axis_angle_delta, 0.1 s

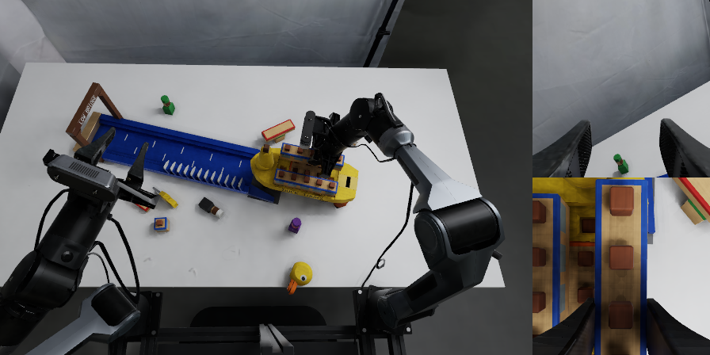R 353 -139 131, 8 32 -94, 97 -23 1, 31. L 242 212 392, 96 -25 -15, -29 -87 -39, 47. Camera -6 2 851, 38 -2 -92, -1 -100 2

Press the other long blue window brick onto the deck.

right position: 0.2 0.0 -1.2; rotation: 0.76 0.18 -0.62 0.7; gripper: 0.0
left rotation: -0.01 -0.64 0.77 0.1; gripper: 4.7
